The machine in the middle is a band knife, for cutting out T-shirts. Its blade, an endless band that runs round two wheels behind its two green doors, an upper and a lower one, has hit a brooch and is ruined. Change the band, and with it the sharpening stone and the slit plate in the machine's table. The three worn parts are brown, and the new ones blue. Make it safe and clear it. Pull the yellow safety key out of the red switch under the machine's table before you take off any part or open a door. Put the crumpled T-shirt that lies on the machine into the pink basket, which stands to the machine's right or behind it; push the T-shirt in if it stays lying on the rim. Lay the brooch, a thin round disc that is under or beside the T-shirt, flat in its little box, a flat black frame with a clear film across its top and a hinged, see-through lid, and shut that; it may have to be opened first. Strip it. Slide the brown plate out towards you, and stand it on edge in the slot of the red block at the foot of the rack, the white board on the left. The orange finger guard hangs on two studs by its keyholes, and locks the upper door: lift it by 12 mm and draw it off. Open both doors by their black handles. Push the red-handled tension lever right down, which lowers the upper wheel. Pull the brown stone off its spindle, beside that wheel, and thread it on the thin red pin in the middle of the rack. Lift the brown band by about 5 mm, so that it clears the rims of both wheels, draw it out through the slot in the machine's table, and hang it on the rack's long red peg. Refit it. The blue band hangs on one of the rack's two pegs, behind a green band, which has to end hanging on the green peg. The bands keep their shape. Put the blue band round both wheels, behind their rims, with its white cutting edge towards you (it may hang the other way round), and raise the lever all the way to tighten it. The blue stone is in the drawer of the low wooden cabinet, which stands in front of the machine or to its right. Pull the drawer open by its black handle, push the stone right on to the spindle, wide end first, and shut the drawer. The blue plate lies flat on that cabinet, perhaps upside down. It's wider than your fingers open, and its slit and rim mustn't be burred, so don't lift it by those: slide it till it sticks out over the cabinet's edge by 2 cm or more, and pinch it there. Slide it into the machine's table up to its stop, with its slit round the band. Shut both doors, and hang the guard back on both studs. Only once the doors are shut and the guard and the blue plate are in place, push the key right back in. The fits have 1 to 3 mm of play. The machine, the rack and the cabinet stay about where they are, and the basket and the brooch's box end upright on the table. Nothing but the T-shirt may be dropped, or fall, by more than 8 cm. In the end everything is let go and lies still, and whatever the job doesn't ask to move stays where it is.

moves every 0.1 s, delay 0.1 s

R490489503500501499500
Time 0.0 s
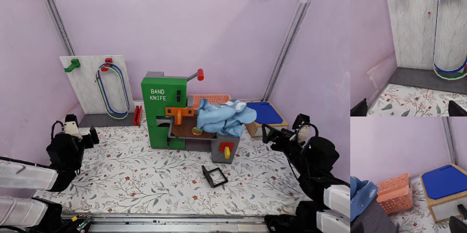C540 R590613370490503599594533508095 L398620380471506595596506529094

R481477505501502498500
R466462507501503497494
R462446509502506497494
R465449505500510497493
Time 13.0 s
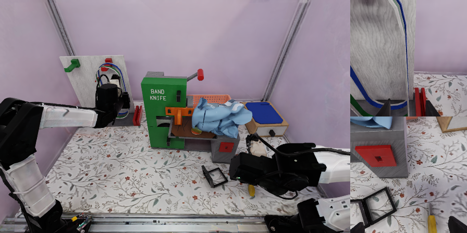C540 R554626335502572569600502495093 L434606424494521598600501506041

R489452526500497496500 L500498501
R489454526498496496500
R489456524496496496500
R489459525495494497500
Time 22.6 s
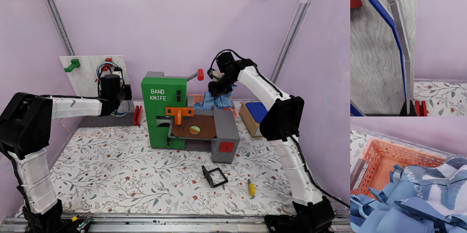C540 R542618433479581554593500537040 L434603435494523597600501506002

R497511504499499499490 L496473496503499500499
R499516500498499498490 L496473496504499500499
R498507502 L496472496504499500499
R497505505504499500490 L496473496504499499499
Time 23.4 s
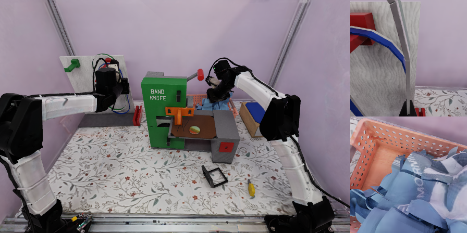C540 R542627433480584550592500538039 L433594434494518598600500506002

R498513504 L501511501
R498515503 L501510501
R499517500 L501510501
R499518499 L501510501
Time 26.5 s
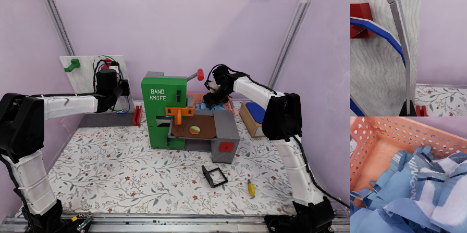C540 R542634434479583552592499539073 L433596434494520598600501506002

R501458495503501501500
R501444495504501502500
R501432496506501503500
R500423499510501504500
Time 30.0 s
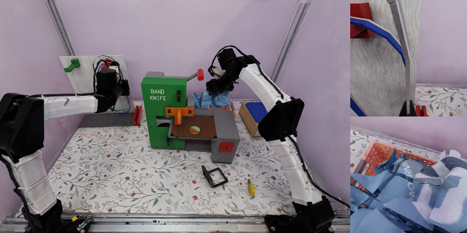C540 R543613432479581555593499538074 L433596434494520598600501506002

hold
hold
hold
hold
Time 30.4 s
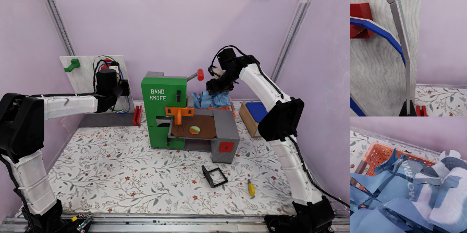C540 R543613432478580555593499538074 L433596434494520598600501506002

L501499493
L502499485
L502499479501500500499
L501499473
L503497472
L504497471503500500499
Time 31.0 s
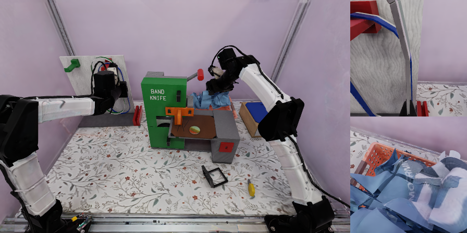C540 R543613432478580555593499538074 L432596430494521598600501506002

L505500468
L503503466
L503505465
L503504464
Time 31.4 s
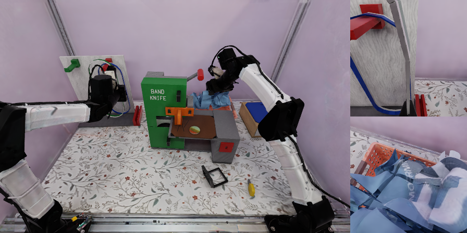C540 R543613432478580555593499538074 L433596421495519598600501504002

L502504474
L501504484
L485505496499500500499
L471509500498503500499
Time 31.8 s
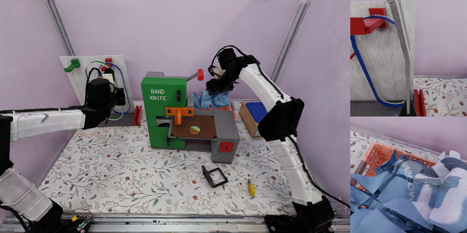C540 R543613432478580555593499538074 L433594415496517598600501504002

L474509499498504500499
L466508498499505500499
L469506496499508501499
L469508496499511501499
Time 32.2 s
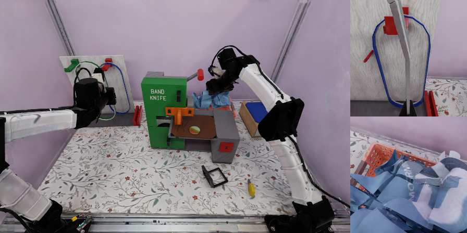C540 R543613432478580555593499538074 L422595416495518598600500505002

L463507493500510502499
L463506490500510502499
L469507488500511502499
L470505487500506502499
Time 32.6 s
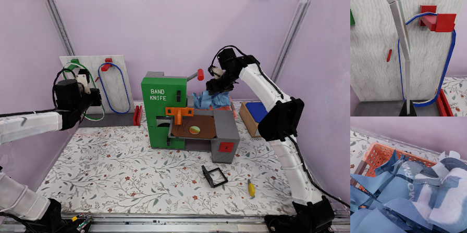C540 R543613432478580555593499538074 L408595414500518598600499500002

L469505487500501503499
L481507489
L482508496498497502499
L482509503498494501499
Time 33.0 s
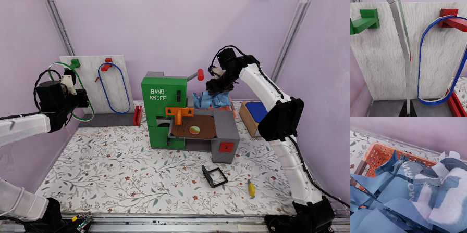C540 R543613432478580555593499538074 L397594412499516599600500501002

L486510504497494501499
L489510503497495500499
L495509511497497500499
L497508519497498500499
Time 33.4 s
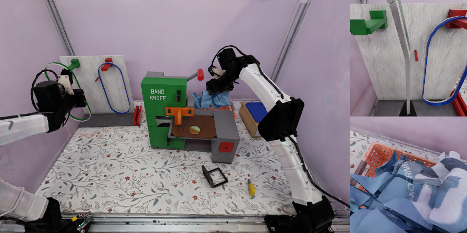C540 R543613432478580555593499538074 L394594411496516599600501504002

L498507527
L498508530497499500499
L498509529497499500499
L499509528
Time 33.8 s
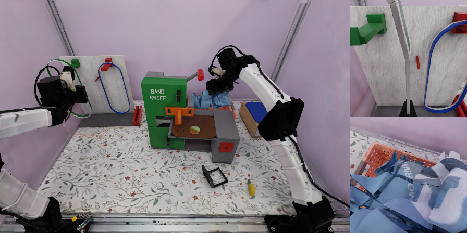C540 R543613432478580555593499538074 L394593418496516599600501504002

L499510529
L499511529497499500499
L499512529497499500499
L499513528497499500499
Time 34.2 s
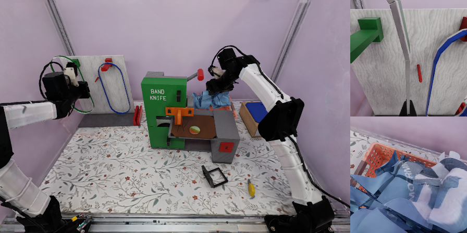C540 R543613432478580555593499538074 L393592425496515599600500504002

L499513528497499500499
L499513529497499500499
L500514529496499500499
L499515529496499500499
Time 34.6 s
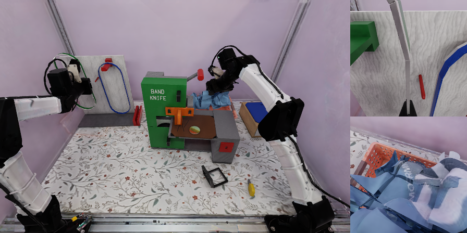C540 R543613432478580555593499538074 L393592433496515599600500504002

L500516520496499500499
L500517512496499500499
L500517506495499500499
L500515505496499500499
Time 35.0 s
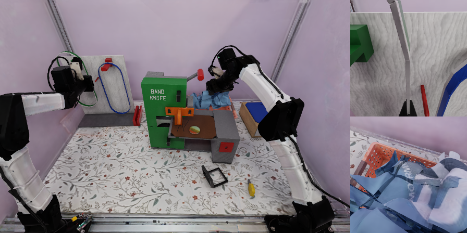C540 R543613432478580555593499538074 L392592439496515599600500504002

L500522505496499500499
L500529505496499500499
L499534505496499500499
L499533504
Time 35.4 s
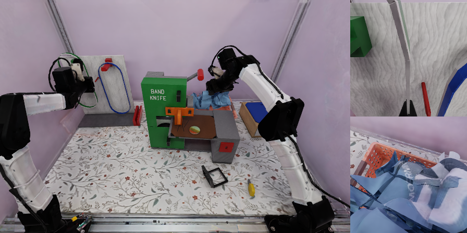C540 R543613432478580555593499538074 L392595440495517599600500505002

L499529502
L500529500
L500527500
L500526500
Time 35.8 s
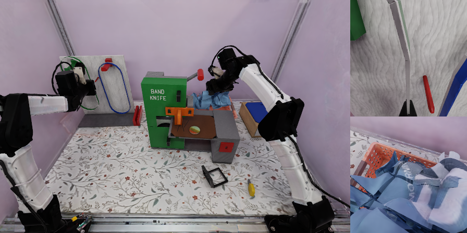C540 R543613432478580555593499538074 L392599440495517598600500505002

L500524500
L500524500
L500525500
L500526500
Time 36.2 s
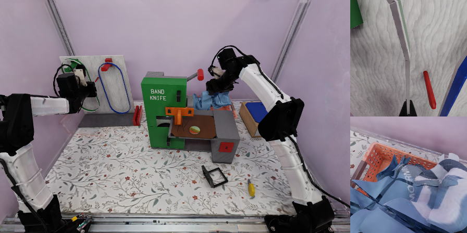C540 R543613432478580555593499538074 L392601440495517598600500505002

L500525499
L500523499
L500519499
L501518499
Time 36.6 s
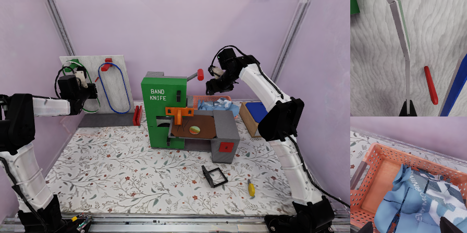C540 R543613432478580556593499538074 L392603441495517598600500505002

L501518499
L501519499
L500518499
L500512499
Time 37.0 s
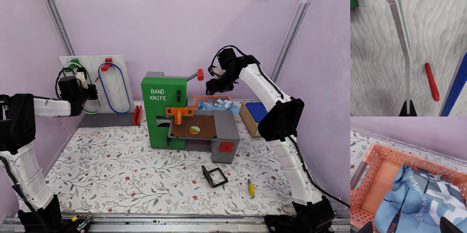C540 R543613432478580556593499538074 L392606440495518598600500505002

L499504499
L500498500
hold
hold
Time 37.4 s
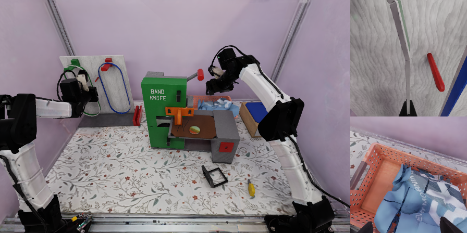C540 R543613432478580556593499538074 L392608440495519598600500505002

R512503493499502500475 L500498500501500501535
R524507488499504500475 L500499500501500501535
R534506481499505500460 L500499500500500500528
R539479487507507502471
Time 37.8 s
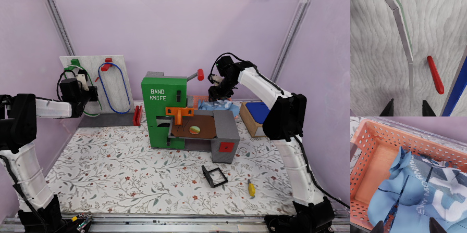C540 R544622429481586548593499538051 L392607440494518598600501506034

R539464495513507504473 L500503499
R537468493511507503489 L500503499
R527486494507505502495 L501501490
R519500498503503501500 L501500480
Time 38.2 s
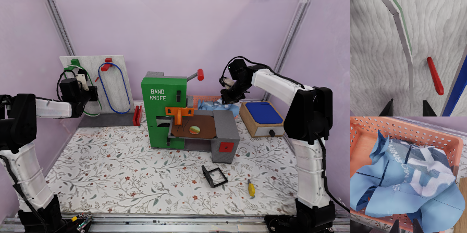C540 R557623423485586549595499531016 L392607441494517598600501506035

R508510503500502500500 L501497466
R501515505498501499500 L501484456
R497517507497500499500 L501471452504500500500
R496523509496500499500 L502467452506500500500
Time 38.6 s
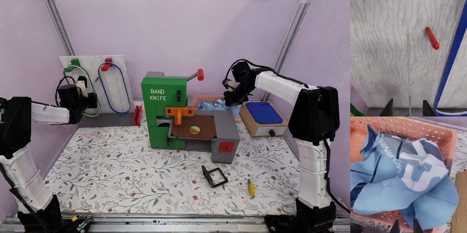C540 R561626422486586548596499529016 L392612431494523597600501506035

R496517508 L502475466504500500500
R496511509499500500500 L501485480
R494506510500500500500 L500492493
R492506513500499500500 L500499497
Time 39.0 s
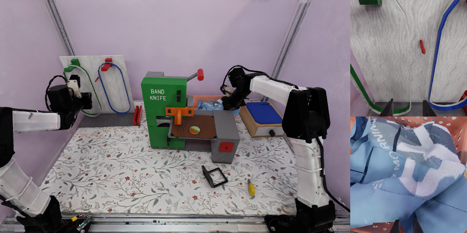C540 R560634423488589544596499529016 L393604421494518598600501506035

R490511514 L501499497
R488514511498499499500 L501499497
R487514509497498499500 L500498497
R486512509498498499500 L500498497
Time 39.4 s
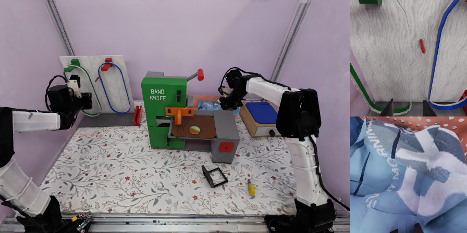C540 R559638426488589543596499529016 L393605421494518598600501506035

R488510506498498499500 L500497497
R489510503497498499500 L501495498
R491509501497498499500 L500496499
R491512500497498499500 L500497500
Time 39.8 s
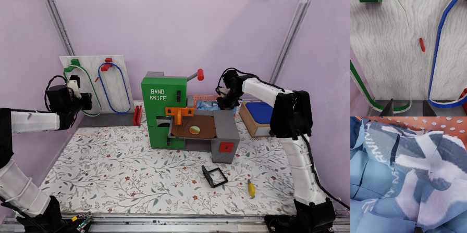C540 R557640430487589543595499530015 L393605420494519598600501506035

R491514498496498499500
R491516499496498499500
R490518500495498499500
R490519498495498499500
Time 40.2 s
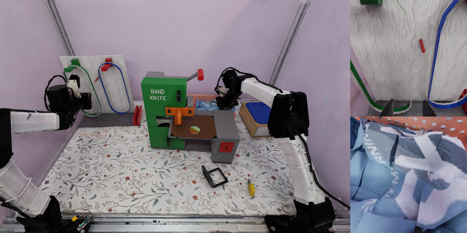C540 R556641432487589544595499530015 L393604420494519598600501506035

R491518495495498498500
R493518492494498498500
R493517491494498498500
R493517491494498498500
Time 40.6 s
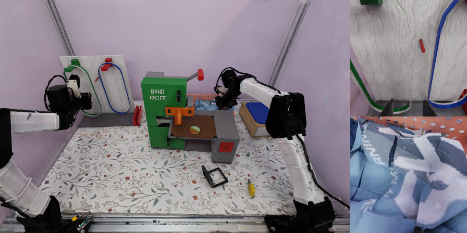C540 R556641433487589544595499530015 L393604420494519598600501506035

R493517491494498498500
R493517491494498498500
R494517491494498499500
R495517491495499499500
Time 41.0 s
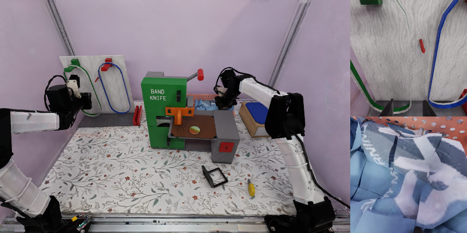C540 R555641433487589544595499530015 L393604420494519598600501506035

R497516491495499499500
R497515491495499499500
R497516491495499499500
R498515491495499499500
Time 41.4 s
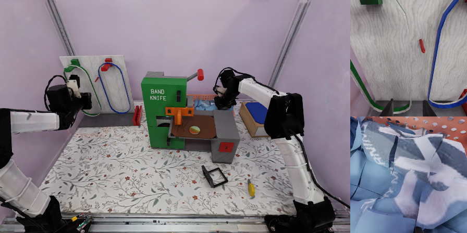C540 R555641433488589544595498530015 L393604420494519598600501506035

R498515491495499500500
R498515491495499500500
R498515491495499500500
R498515491495499500500
R498515491495499500500
R498515491495499500500
R498515491495499500500
R499505488496499500500
R500495485497499501500
R501484481499499501500
R502473478500499501500
R500459476503499502500
R498446477506498503500
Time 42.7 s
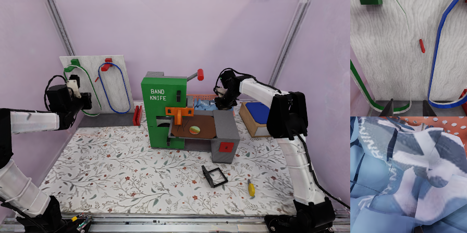C540 R555641430488589543595498531015 L393604420494519598600501506035

R496432477509498504500
R494419481513498506500
R497422492515499506500
R497430493513499506500
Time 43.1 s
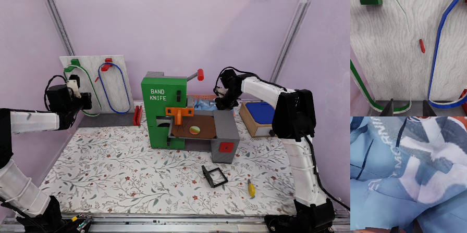C540 R553636424487590542594498533015 L393604420494519598600501506035

R497431494514499506500
R499431494515500505500
R502435496514501505500
R503436499515501505500
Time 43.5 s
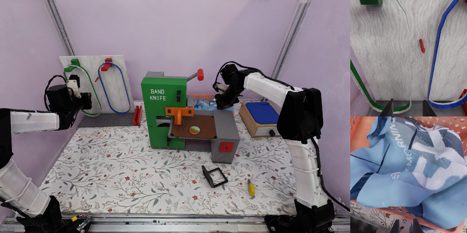C540 R551629420485589544594499535015 L393604420494519598600501506035

R505442502514502505500
R507450504513502504500
R507454505512502504500
R507454505512502504500
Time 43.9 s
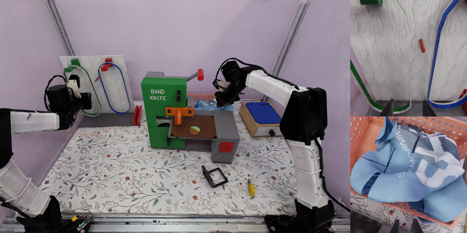C540 R550625419483587546593499536015 L393604420494519598600501506035

R507455505512502504500
R506460505510502504500
R504471505508501503500
R504485505505501502500
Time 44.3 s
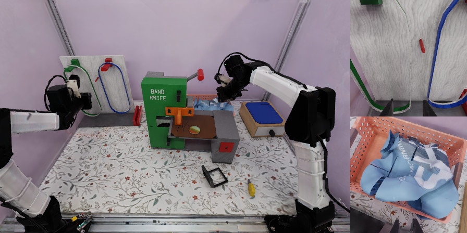C540 R550617419482584551593499536015 L393604420494519598600501506035

R503497505
R502503503
R501504501
R499505500
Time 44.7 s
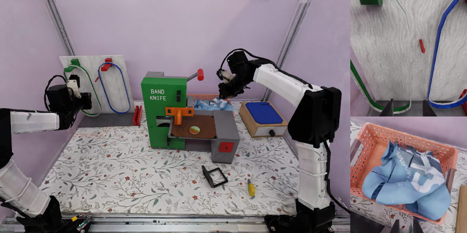C540 R551612420481581555594498535015 L393604420494519598600501506035

R499505500
R499505499
R499505499
R500505499
R499504500
R499503500
R500502500
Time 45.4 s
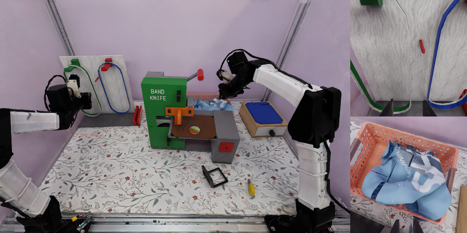C540 R551613420481581555594499535015 L393604420494519598600501506035

R500502500
R500502500
R500502500
R500502500
R500502500
R500502500
R500502500
R500502500
R500502500
R490499492503497501500
R481495483506493502500
R472490473510490504505
R464470467517487507505
R461454472521486509500
